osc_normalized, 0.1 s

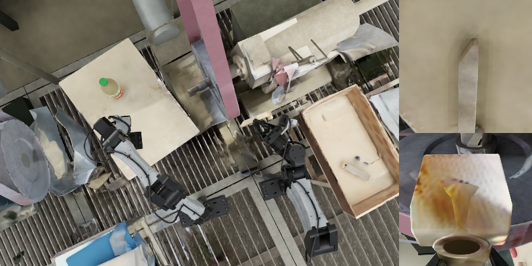R 274 -112 211, 88 47 -2, -3 0 -100, 27. L 367 380 93, 3 2 -100, -21 -98 -3, 84. Camera 222 127 1487, 6 -2 -100, -32 -95 0

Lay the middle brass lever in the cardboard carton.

[-0.023, -0.059, -0.010, 0.020, 0.072, -0.065, 1.00, 0.001, 0.004, -0.070, 0.000, 0.003, 0.000, -0.71]
